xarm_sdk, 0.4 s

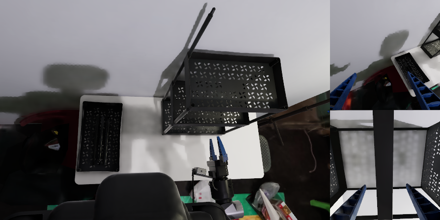R 271 -380 272, 99 10 2, -3 1 100, 80. L 243 420 545, 77 -30 -56, -37 -93 -2, 101. Camera 147 1 1196, 26 -18 -95, -3 -98 18
right.set_servo_cartesian([271.4, -380.1, 271.7, 88.6, 1.0, 95.8])
right.set_gripper_position(671)
left.set_servo_cartesian([243.3, 420.1, 545.5, -178.3, -56.0, -23.4])
left.set_gripper_position(850)

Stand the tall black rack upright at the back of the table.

right.set_servo_cartesian([260.1, -382.1, 270.3, 89.0, 0.9, 95.9])
right.set_gripper_position(675)
